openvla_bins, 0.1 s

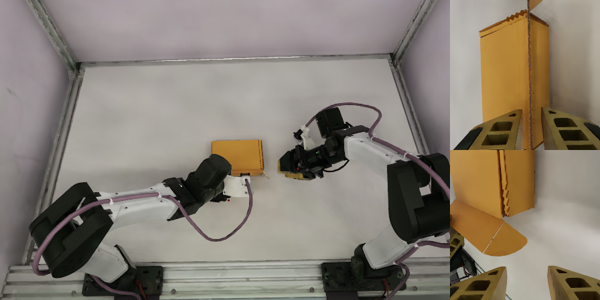R 166 61 956, -68 37 64, 73 32 60, 30. L 11 67 956, 43 -20 88, 5 98 20, 11. Camera 943, -3 -48 -87

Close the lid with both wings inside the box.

128 128 128 128 128 128 83 128 128 128 128 128 128 50
